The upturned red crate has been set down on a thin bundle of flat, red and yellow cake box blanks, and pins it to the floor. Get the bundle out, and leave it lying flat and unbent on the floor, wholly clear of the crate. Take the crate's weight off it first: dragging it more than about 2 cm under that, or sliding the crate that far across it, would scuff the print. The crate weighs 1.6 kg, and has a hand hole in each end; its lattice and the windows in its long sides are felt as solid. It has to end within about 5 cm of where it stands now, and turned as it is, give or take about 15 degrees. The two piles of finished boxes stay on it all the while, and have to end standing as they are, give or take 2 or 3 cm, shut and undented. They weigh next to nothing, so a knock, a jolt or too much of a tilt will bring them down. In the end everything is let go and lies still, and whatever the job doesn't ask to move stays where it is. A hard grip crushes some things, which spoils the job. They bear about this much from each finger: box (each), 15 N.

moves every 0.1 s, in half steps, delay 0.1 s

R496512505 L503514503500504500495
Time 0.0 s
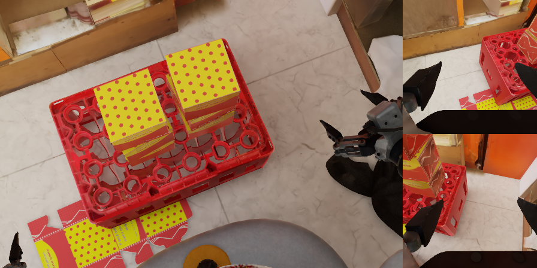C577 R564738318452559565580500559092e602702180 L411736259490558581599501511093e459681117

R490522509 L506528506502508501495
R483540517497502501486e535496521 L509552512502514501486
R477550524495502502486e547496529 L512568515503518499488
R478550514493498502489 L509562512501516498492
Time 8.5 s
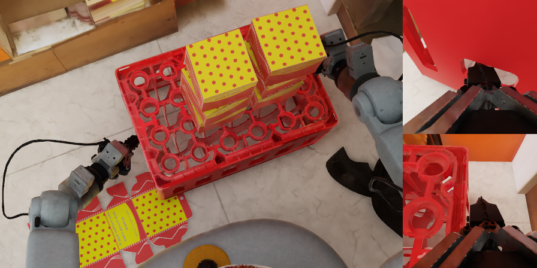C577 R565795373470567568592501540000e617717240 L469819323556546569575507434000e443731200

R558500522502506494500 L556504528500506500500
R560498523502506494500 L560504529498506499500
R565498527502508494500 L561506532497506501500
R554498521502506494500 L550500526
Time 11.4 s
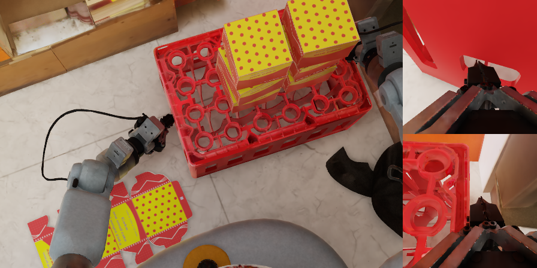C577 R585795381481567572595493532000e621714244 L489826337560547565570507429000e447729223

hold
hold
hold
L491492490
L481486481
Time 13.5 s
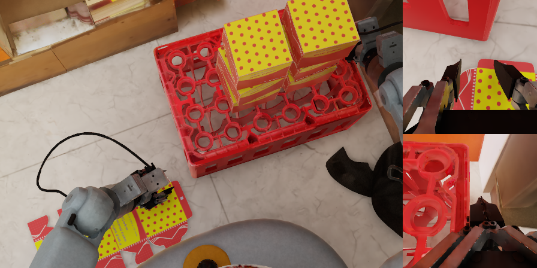C577 R585795381481567572595493532000e621714244 L483830293544584531550505414044e425724193

L523518457488510515509
L521510471492508510500
L521508488493506508511e520510509
L520510498493504508511e524514515
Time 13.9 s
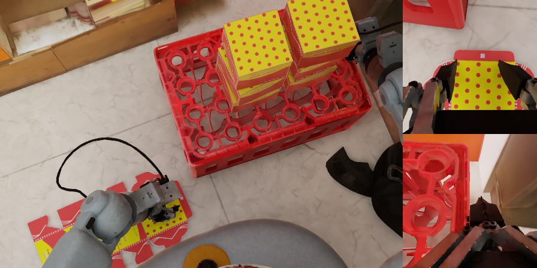C577 R585795381481567572595493532000e621714244 L486834284537591521544503410055e426724194

L525508502494504506508
L513510498495504507500
L512506502
L511506500497502503500
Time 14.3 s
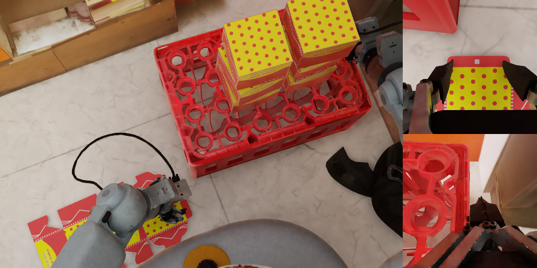C577 R585795381481567572595493532000e621714244 L490835283533593516541501409064e430726197

L508508501496502505500
L509506503496502505500
L508506501496502505500e521510505
L506502502e517508500
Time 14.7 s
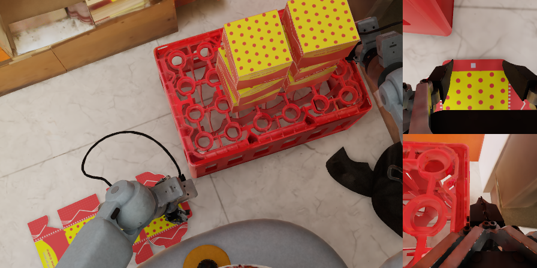C577 R585795381481567572595493532000e621714244 L492837283530594513540500408064e432727199

L504500499
hold
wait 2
L504508506
L509516510
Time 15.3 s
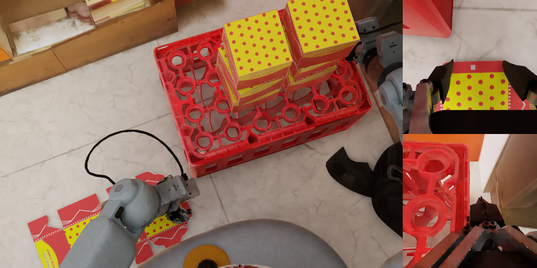C577 R585795381481567572595493532000e621714244 L493837283530595513539500408064e434728199

L511522512
L507524511501498503500
L502520505
L504514501
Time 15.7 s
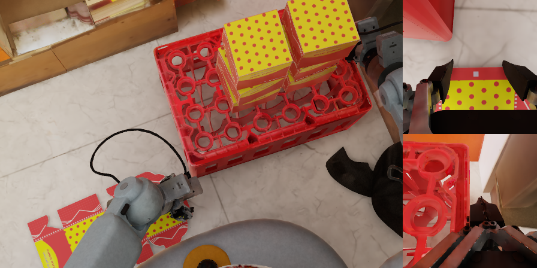C577 R585795381481567572595493532000e621714244 L494841285529595513540500409064e437729201

L496508499499500502500
L492504497499502504500
L482502491495502509500e507502498
L470502487493500514500e508502496
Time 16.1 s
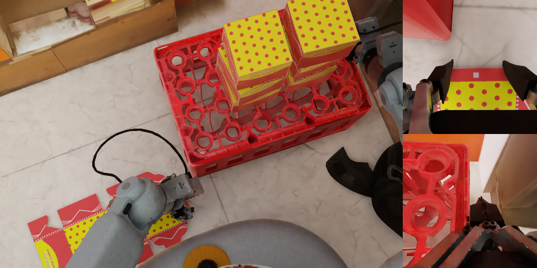C577 R585795381481567572595493532000e621714244 L494842284527596512540500408064e438729202

L462502482495498513500
L456502480495500513500
L444504474495500509500
L439502474
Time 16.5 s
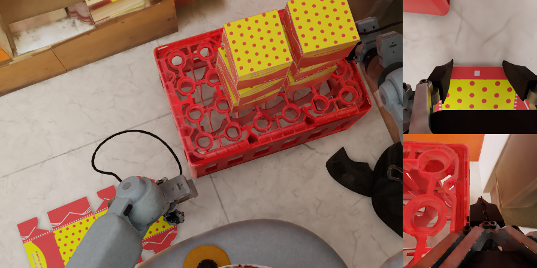C577 R585795381481567572595493532000e621714244 L486842281519598508540500408064e437729200

L430502471e477490458
L430502469e481492453
L431502467
L425502467
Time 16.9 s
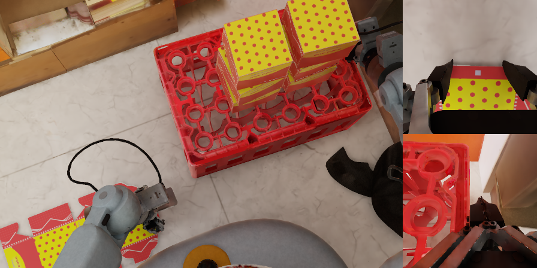C577 R585795381481567572595493532000e621714244 L474842276518598508540500408065e432727194

L452502479
L454504480
L444502472e486488468
L449504478e493492472
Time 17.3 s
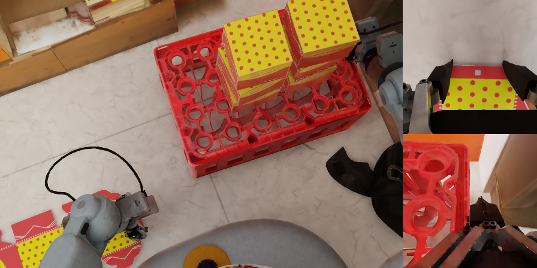C577 R585795381481567572595493532000e621714244 L463842271518598508540500408065e427724189

L450504478
L442502471
L447504475
L450504478
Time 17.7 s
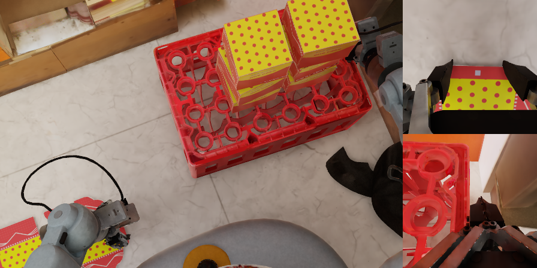C577 R585795381481567572595493532000e621714244 L453842267518598508540500408065e424722184

L444504472
L449504478
L450504478
L446504473
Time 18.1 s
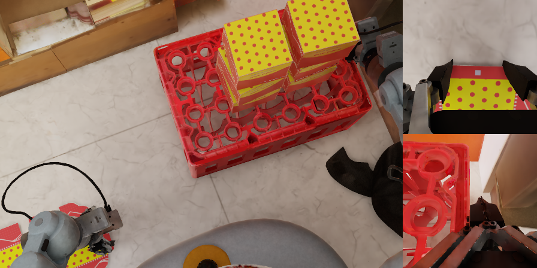C577 R585795381481567572595493532000e621714244 L445842263518598508540500408065e420719182

L435504469
L445504474
L464504481
L471504486
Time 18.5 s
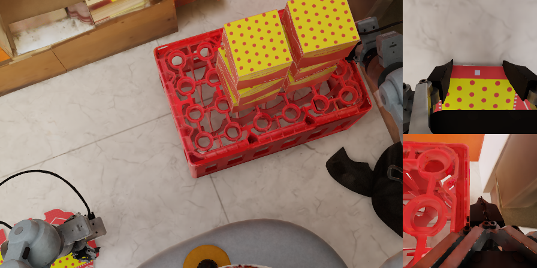C577 R585795381481567572595493532000e621714244 L435842259518598508540500408065e416716179

L482480490502500494500
L484456490506500489500
L468432489510500482519
L457420485511500476519
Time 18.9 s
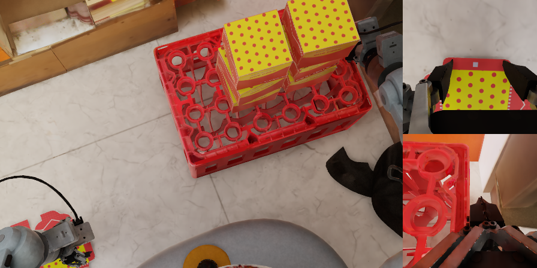C577 R585795381481567572595493532000e621714244 L432836257524596511540500408067e413712175

L440434479509500482522e471456462
L445452481510500484513e480466472
L471478486503500491507
L482496491
